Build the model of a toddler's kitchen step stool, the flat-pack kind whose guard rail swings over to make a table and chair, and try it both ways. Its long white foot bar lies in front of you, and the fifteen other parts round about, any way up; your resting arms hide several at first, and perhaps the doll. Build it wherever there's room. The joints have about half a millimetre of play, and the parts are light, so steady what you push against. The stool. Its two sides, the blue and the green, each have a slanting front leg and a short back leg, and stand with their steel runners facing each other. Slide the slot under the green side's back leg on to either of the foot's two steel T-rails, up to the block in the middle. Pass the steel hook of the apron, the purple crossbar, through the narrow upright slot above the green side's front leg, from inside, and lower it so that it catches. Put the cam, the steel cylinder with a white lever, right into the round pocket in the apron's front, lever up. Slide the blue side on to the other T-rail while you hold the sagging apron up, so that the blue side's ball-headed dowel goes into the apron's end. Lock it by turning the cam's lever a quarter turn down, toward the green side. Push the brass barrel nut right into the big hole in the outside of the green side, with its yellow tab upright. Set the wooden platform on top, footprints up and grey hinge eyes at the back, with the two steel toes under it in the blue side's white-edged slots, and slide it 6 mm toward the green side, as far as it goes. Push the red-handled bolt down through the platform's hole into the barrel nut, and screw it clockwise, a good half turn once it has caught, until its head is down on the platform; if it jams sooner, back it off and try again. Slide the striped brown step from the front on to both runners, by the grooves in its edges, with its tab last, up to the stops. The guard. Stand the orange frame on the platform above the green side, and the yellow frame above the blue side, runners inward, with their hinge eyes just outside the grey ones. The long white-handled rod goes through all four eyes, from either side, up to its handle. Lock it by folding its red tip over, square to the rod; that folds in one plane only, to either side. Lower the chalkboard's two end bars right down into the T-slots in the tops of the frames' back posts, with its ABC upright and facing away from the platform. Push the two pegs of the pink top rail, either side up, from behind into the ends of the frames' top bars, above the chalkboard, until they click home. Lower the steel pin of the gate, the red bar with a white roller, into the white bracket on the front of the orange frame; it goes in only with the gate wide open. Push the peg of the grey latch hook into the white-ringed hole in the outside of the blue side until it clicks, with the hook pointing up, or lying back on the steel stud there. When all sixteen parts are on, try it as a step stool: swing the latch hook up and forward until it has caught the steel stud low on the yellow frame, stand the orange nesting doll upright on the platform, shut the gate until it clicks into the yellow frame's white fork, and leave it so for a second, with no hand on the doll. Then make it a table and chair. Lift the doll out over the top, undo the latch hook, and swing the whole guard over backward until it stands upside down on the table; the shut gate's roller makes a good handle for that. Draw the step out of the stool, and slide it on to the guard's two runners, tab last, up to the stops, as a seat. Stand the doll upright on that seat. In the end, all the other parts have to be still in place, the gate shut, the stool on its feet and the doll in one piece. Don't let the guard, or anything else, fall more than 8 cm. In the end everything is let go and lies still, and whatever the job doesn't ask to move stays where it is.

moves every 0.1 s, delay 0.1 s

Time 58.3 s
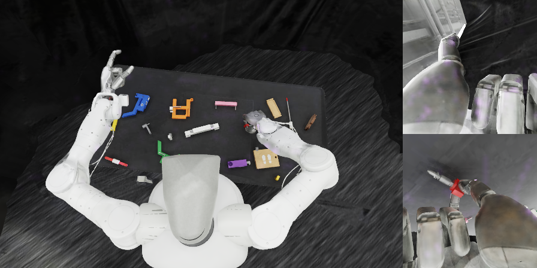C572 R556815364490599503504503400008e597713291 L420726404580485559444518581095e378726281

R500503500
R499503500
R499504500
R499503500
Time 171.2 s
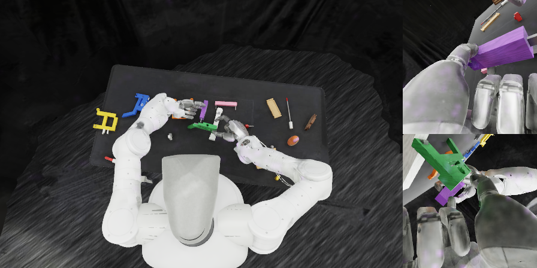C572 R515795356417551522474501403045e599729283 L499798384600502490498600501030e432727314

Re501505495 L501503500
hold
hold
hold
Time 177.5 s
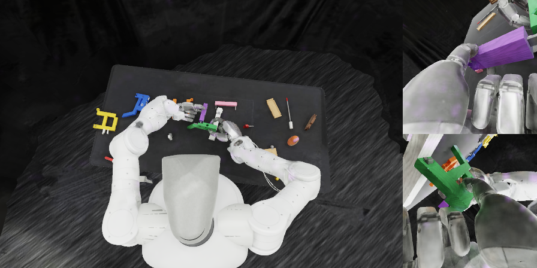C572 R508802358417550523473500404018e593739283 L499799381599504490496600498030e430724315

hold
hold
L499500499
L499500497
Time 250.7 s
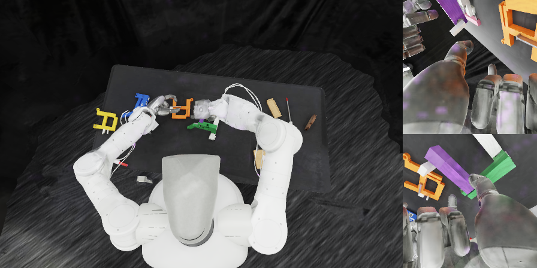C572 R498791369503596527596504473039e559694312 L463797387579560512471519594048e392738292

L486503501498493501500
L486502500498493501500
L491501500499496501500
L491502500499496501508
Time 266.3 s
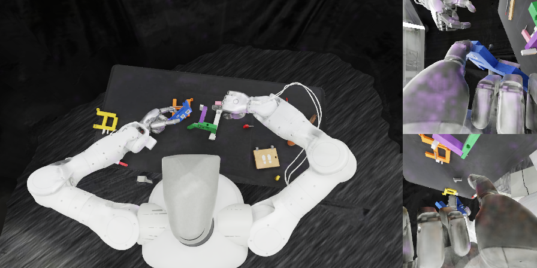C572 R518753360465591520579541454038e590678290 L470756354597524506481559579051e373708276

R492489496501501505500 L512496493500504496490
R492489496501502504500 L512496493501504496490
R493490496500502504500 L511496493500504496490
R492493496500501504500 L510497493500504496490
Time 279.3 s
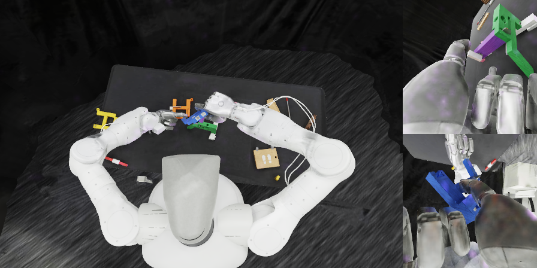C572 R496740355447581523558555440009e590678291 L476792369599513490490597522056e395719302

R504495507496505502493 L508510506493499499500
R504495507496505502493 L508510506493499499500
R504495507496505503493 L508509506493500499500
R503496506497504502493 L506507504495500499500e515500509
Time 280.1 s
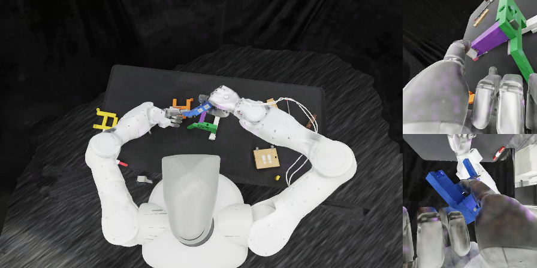C572 R499737360443580521545551427009e592679290 L482799374599508490492600504056e408724308

R504500507496505503493 L513505505494500497500
R503500505498503501493 L508504503496500498500e516501507
R503503507496504502493 L507502502497500499500e514497506
R505505510494507504493 L508500504498500499500
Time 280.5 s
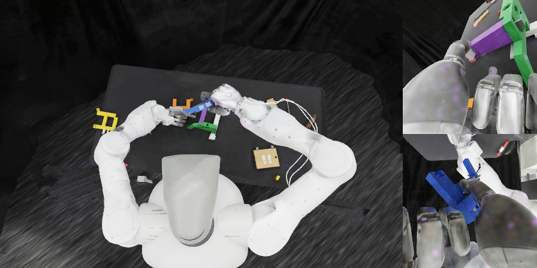C572 R501738363442579521539549422009e592681290 L486801375599505490495600497056e414726311

R506507511494508504493 L509501503497500498500
R505505509496506503493 L507501502497500498500
R504506508496505503493 L503500500
R504508509495505503493 Le506494503
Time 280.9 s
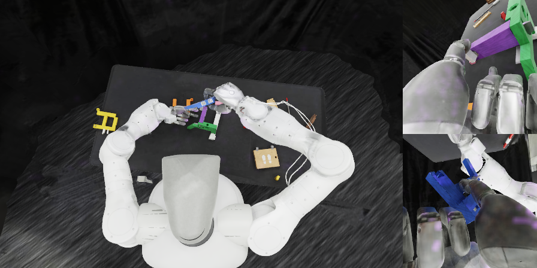C572 R503740367439577520528545415009e593683291 L489801376599503490497600494056e418728312

R505510509495506503493 Le506492504
R505510508495506503493
R503507506496504502493
R502508506497503502493
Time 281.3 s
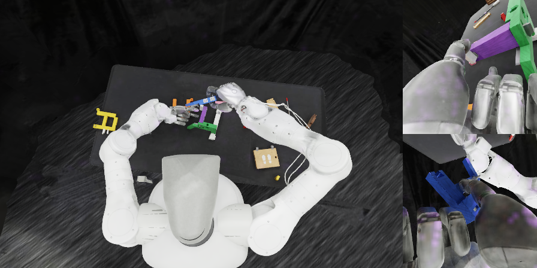C572 R505744370437575520519540410009e592686292 L489801376599502490497600493056e419726312

R503510506497504502493
R504512506496505502493
R504512507496505503493 Le507493503
R503512507496505503493 Le507493504
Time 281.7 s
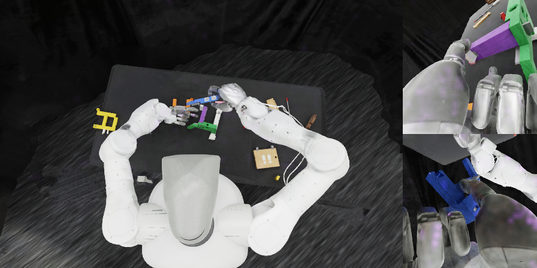C572 R507748373436574520512536407009e592688294 L489801376599502490497600493056e420726312

R502509506497503502493
R502509505497503502493
R502511505497503502493
R503513505497504502493
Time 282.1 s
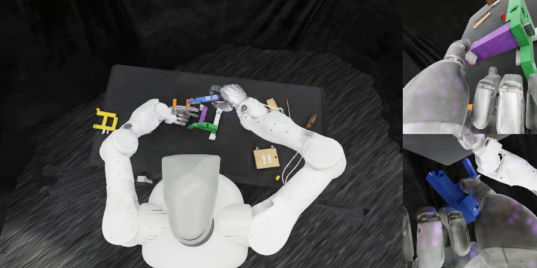C572 R508753375434573520506532405009e591691295 L489801376599502490497600493056e421725313

R503513505497504502493
R503513506497504502493 Le507495503
R502512506497503502493 Le507494503
R502511505497503502493
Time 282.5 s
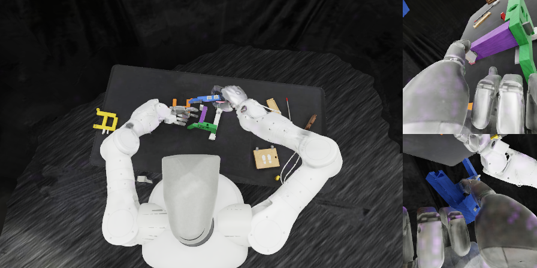C572 R509759378433571521499527404009e590695297 L489801376599502490497600493056e422724314

R502512504497503501493
R502513504497503501494
R502513505498503502494
R502513505498503502494
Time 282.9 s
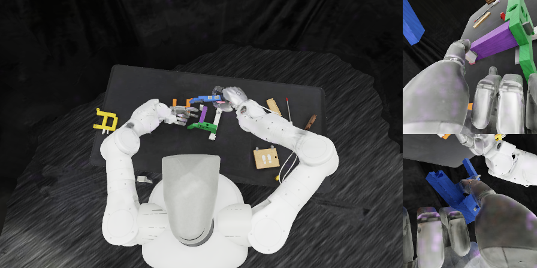C572 R510763379432571521494523403009e589697298 L489801376599503490497600493056e423723314

R502513504497503502494
R502513504497503502494 Le506496502
R502513505498503501494 Le507495502
R501510504498502501494
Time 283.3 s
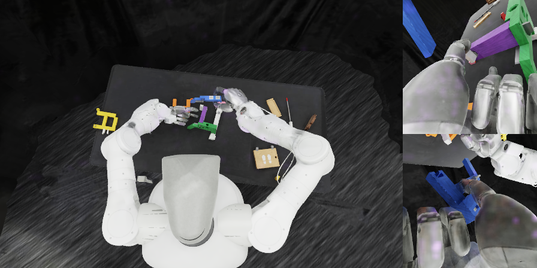C572 R511769381431569522489519403009e588701300 L489801376599502490497600493056e424722314

R501511503498502502494
R501513503498502502494
R502513504498503501494
R502513504498503501494
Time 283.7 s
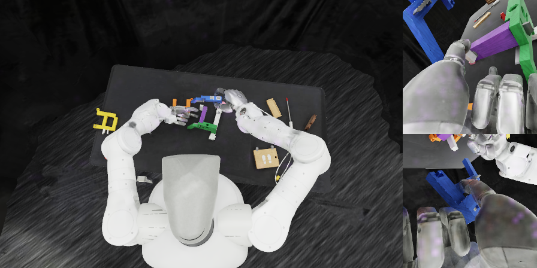C572 R512774383431568522485516402009e587705301 L489801376599503490497600493056e424722314

R502513504497502501494
R501513503497502502494
R501513503498503502494 Le506496502
R501512503 Le507496502
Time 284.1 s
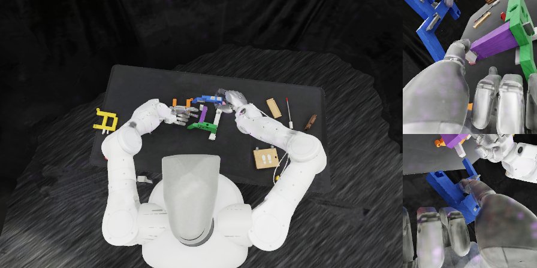C572 R513780385430568523480512403009e585709302 L489801376600502490497600493056e425722314

R501512503498502501494
R501513503498502501494
R501514503498502501494
R501513503498502502494
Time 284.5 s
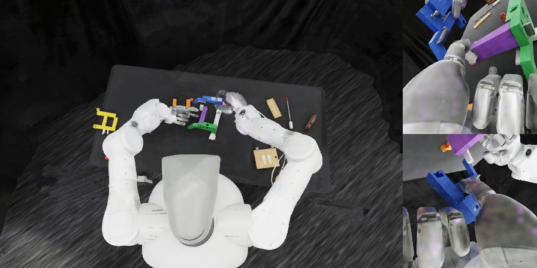C572 R514785386430567523477510403009e584712303 L489801376599502490497600493056e426721315

R501513503498502502494
R501514503498502501494
R500514503498502501494
R500512502
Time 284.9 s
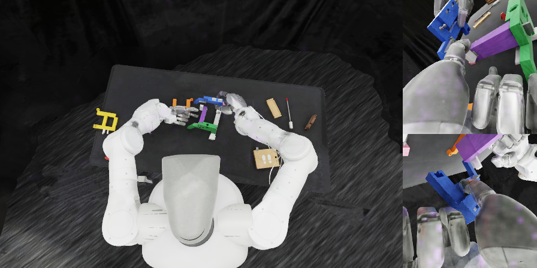C572 R515791387429566524474506404009e582717303 L489801376599502490497600493056e426721315

R500512502498501501494
R501512502 Le506497501
R500511502499501501494 Le506497502
R500510502
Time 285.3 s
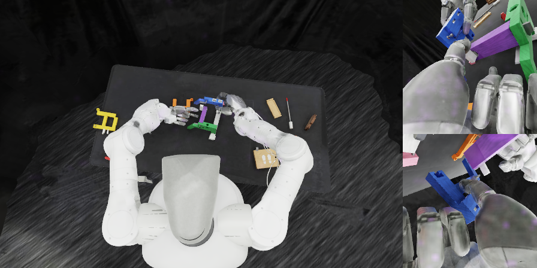C572 R516796388428566524472504404009e579721304 L489801376600502490497600493056e427720315

R500509501499501501494
R500508501
R500507501499501500494
R500507501
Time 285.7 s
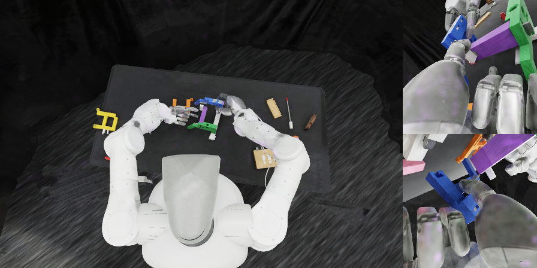C572 R516800389428565524470503405009e578724304 L489801376599503490497600493056e428720315

R500506501499501501494
R499505500
R500505500
R500505501
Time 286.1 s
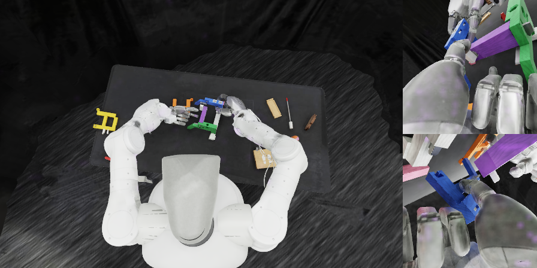C572 R516802390428565525469502405009e577726304 L489801376599502490497600493056e428720315

R500503501499500500494
R499502500
R500503500
R500504500500501501494
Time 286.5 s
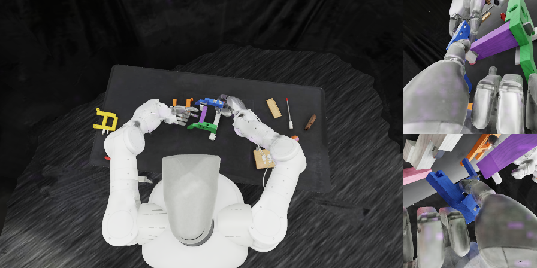C572 R516803390428565524469501405009e576727304 L489801376599502490497600493056e428720315

R499504500
R499503501
R500503501
R500503500499500500494
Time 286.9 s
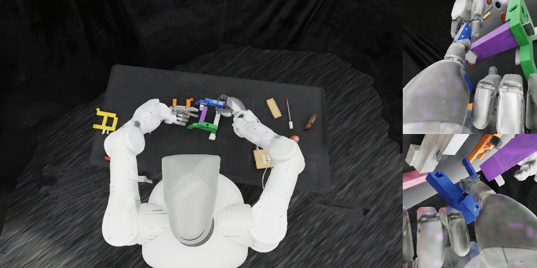C572 R516805390428564525468501405009e575728304 L489801376599502490497600493056e428720315

R499503500 Le505498501
R500504501 Le505498501
R500504500
R499502500
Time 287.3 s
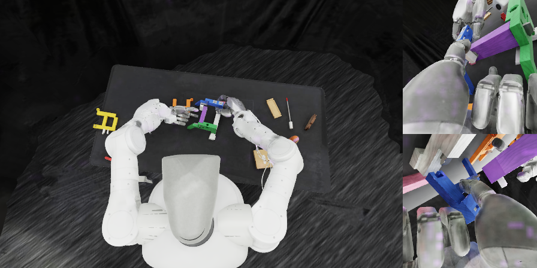C572 R517806390428565525468500405009e574729304 L489801376599502490497600493056e429720315

hold
hold
hold
hold
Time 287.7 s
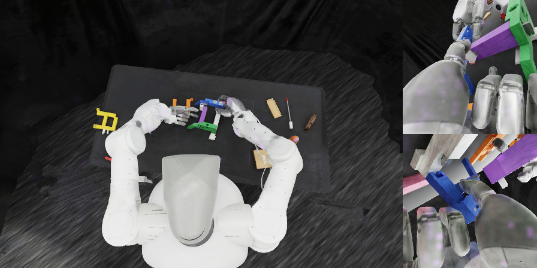C572 R517807390428565525468500405009e574730304 L489801376599503490497600493056e429720315

hold
L502501500500500501500
L504503500499499502500
L506502500
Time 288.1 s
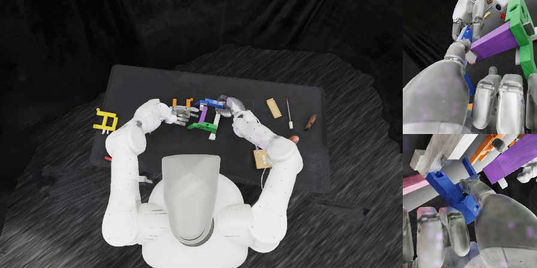C572 R516807390428565524468500405009e574730304 L490802376599503490496600493056e430719315

L508501500
L508501499
L507501499
L506501500
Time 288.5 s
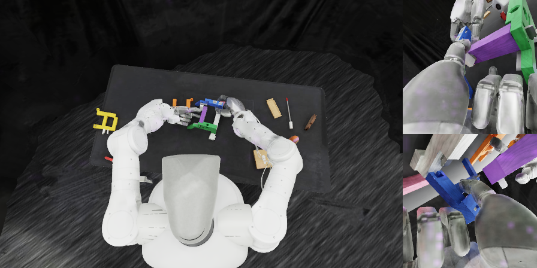C572 R516807390428565524468500405009e574730304 L493802376599504491495600493056e431719316

L506501500
L504501499
L503500499
L504500500
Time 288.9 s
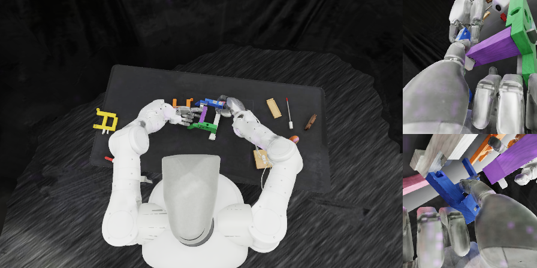C572 R516807390428565524468500405009e574730304 L495802376599504491495600493056e432720316

L504500500
L504501500
L504501500
L504501499
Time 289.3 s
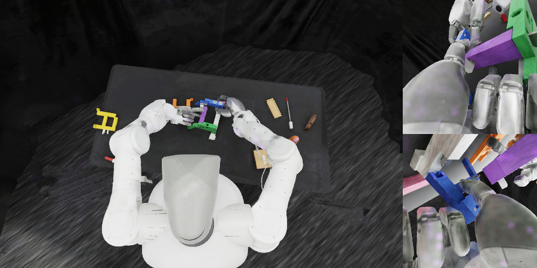C572 R516807390428565524468500405009e574730304 L496802376600504491495600493056e433720316

L504501499
L504500500
L503500500
L502501501499500501491
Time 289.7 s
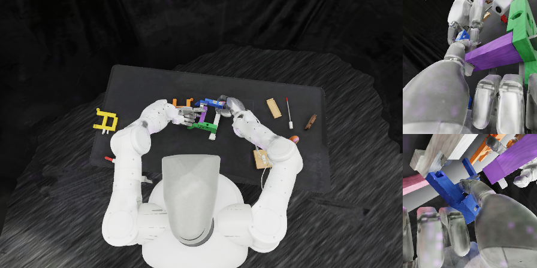C572 R516807390428565524468500405009e574730304 L498802376599504491495600493056e434720316

L503501501499500501491
L502501500
L501501501500500500493e497505499
L501502502500500500492
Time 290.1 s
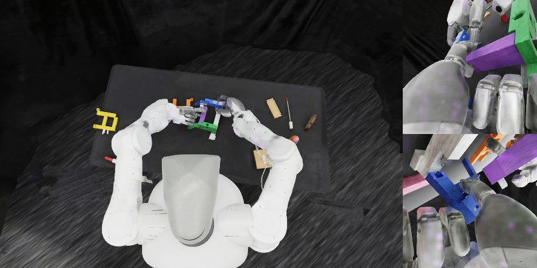C572 R516807390428565524468500405009e574730304 L499802376599505491494600492045e434720316

L500502501500500500493
hold
L501501500500500500464
L501501500500500500466
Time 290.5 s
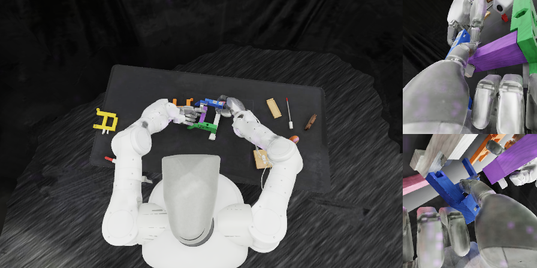C572 R516807390428565524468500405009e574730304 L499803377599505491495600492033e434722315

L500501499500500500472
L500501499500500500472
L500501500500500500472
hold
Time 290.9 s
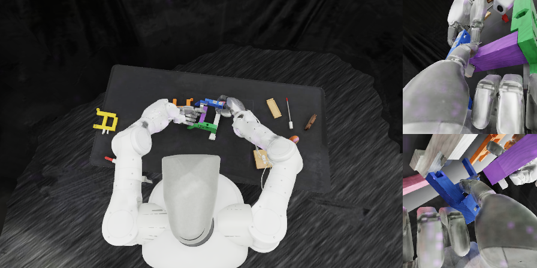C572 R516807390428565524468500405009e574730304 L499803377600504491495600493031e434722315

hold
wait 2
L500499500
L500498500502500500490
L499497500505500499490
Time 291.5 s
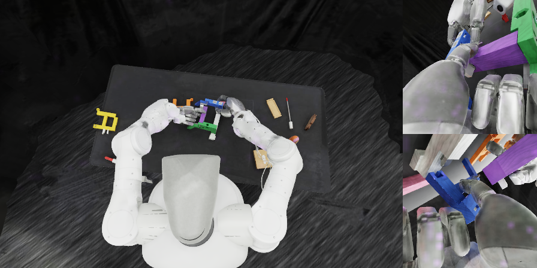C572 R516807390428565524468500405009e574730304 L499803377600504491495600493031e434722315

L499496500506500498490
L499497500505499499490
L499498501503499499490
L499498501
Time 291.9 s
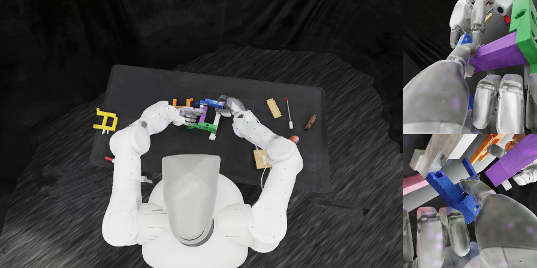C572 R516807390428565524468500405009e574730304 L499802376600503492497600500031e433720316

hold
hold
L500499502
hold
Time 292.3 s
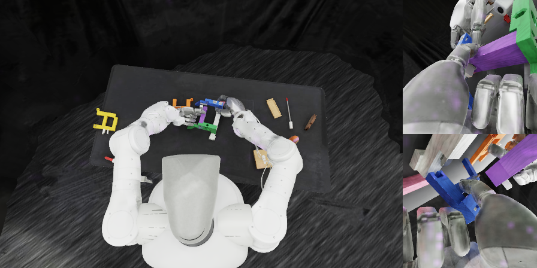C572 R516807390428565524468500405009e574730304 L499802376600503492497600500031e432720316

hold
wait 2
R500501499499501501494
R499501497
R499501497
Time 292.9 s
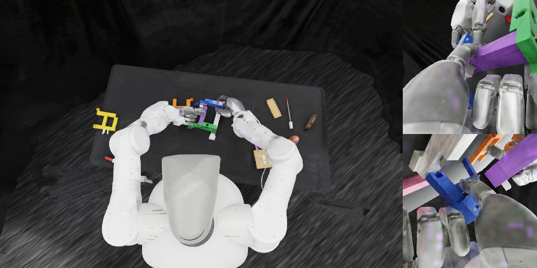C572 R516807390427564524468499405009e574730304 L499801377600503492497600500031e433720316

R499501498500500501494
R499501498
R499502497499499501494
R499502497
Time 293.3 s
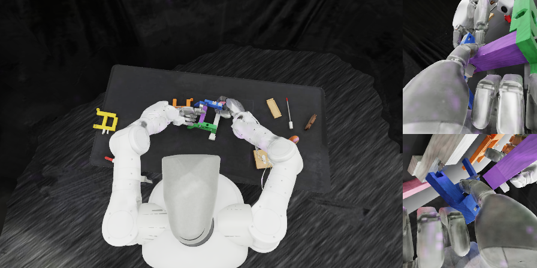C572 R515807389427564524468499405009e574730304 L499801377600503492497600501031e433720316

hold
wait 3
L500499500502500500490
hold
hold
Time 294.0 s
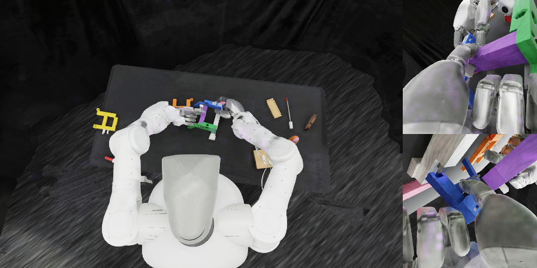C572 R515807389426563523468498405009e574730303 L499801377600502492498600502031e433720316

hold
hold
hold
hold
R500501499499501500494
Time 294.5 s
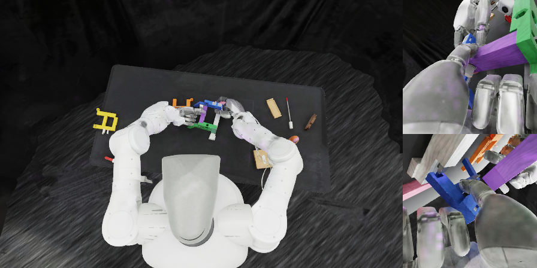C572 R515807389426563523468498405009e574730303 L499801377600503492498600502031e432719316

R500501497
R500501497
R500501497
R500501496
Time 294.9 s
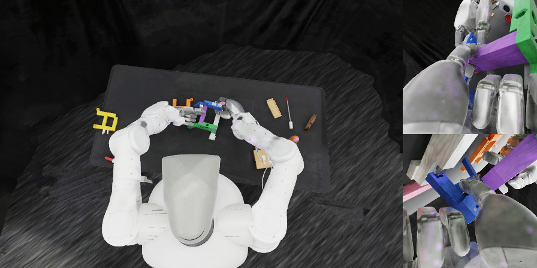C572 R515807388426563524467497406009e575730303 L499801377600503492498600502031e432719316

R500501496
R500501497
R500501497
R500501498
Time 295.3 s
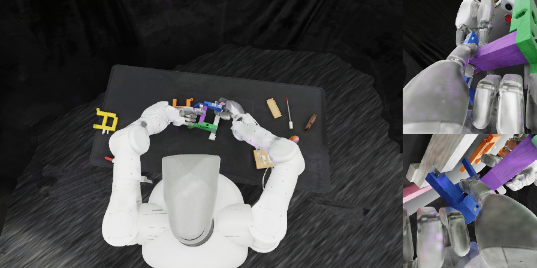C572 R515807386426563524467497406009e576730303 L499801377600503492498600502031e432719316

hold
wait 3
R499501498
R499501496
R500501497
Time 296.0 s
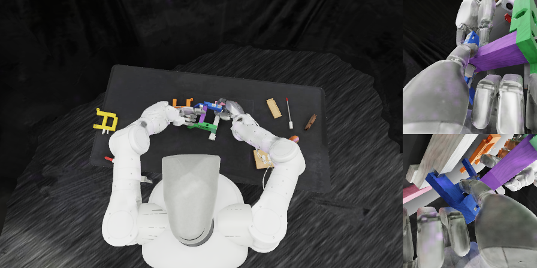C572 R515807386426563524467497406009e576729303 L499801377600503492497600502031e432719316

R500501497
R499501496
R499501496499500500494
R499501496
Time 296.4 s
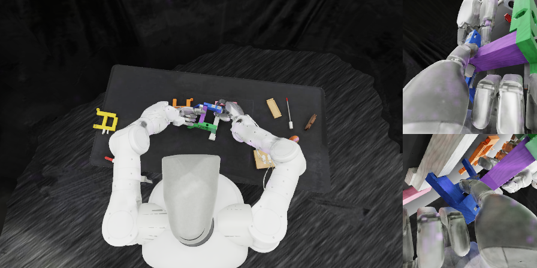C572 R514807385426563524467497406009e577729303 L499801377600503492497600502031e432719316

R500501497
R500501497
R499500497
hold
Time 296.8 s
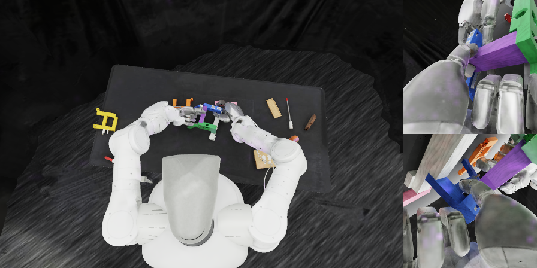C572 R514807383426563524467497406009e577729302 L499801377600503492497600502031e432719316

hold
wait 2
L500500500501500500514
L500500500501500500509
L500500500500500500509
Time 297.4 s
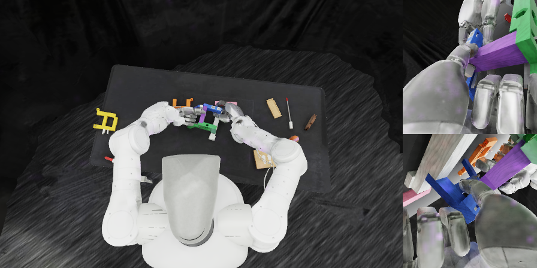C572 R514807383426563524467496406009e577729302 L499801377600503492498600503032e432719316

hold
hold
hold
L499499498500500500519
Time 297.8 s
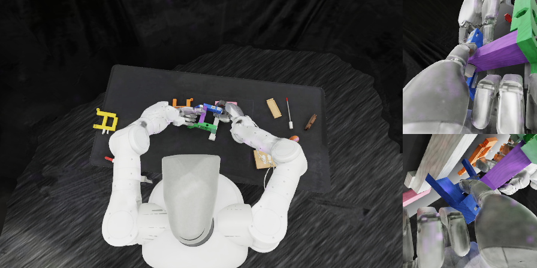C572 R514807383426563524467496406009e577729302 L499801377600503492497600503034e432719316

L498499497500500500519
L497500497500500500510
L498500497
hold
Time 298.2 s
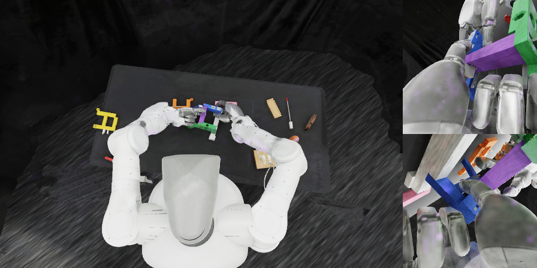C572 R514807383426563524467496406009e577729302 L499801376600502492498600503052e432718316

hold
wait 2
L497499500
L494497500
L491494501
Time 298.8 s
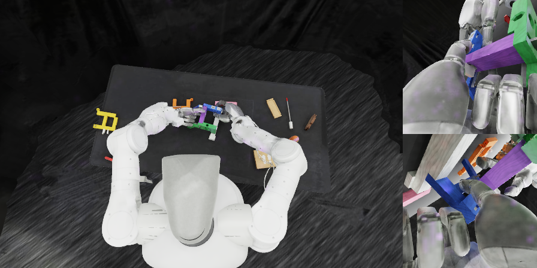C572 R514807383426563524467496406009e577729302 L498800376600502492498600503052e431717316

L489493501
L488492500
L492495500
L495492501
